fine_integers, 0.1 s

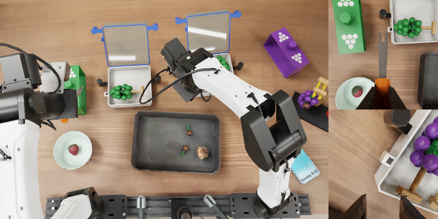R 359 -60 73, 19 -16 -97, 61 -75 24, 30. L 261 275 231, 36 -12 -93, -2 -99 12, 15. Camera 28 34 902, 30 0 -95, -2 -100 -1
35912,-6021,7291,27499,9827,1874,3009,26082,27497,23124,29686,85,5564,1454

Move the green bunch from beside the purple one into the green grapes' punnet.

36751,-12240,8777,27464,3476,2625,2973,26076,27496,23121,29688,73,5541,0
